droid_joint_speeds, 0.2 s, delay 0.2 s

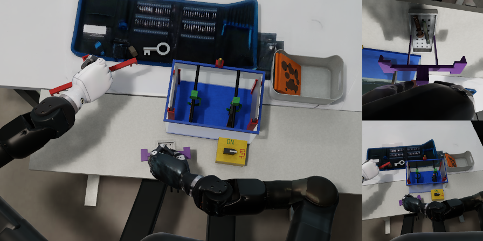R joints -61 -20 77 -26 -80 -2 42, 350 93 121, 56 15 -81, -26 96 0, 30, tips -33 87 168, -36 139 179, -33 94 115, -52 95 112, -70 99 108. L joints -55 70 -55 -15 65 -11 -25, 505 316 194, 58 39 -72, 55 -83 -2, 16, tips 4 93 163, 5 135 175, 14 99 111, 32 102 111, 50 107 111. Camera 145 10 1279, 25 5 -97, 20 -98 0

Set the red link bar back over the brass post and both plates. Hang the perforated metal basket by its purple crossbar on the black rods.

[-0.01, -0.01, 0.01, 0.02, -0.01, -0.02, -0.07, 1.00, 0.001, 0.014, -0.004, 0.002, -0.030, -0.007, 0.000, 0.000, 0.000, 0.000, 0.000, 0.000, 0.000, 0.000, 0.000, 0.00, 0.00, 0.00, 0.00, 0.00, 0.00, 0.00, 1.00, 0.000, 0.000, 0.000, 0.000, 0.000, 0.000, 0.000, 0.000, 0.000, 0.000, 0.000, 0.000, 0.000, 0.000, 0.000]
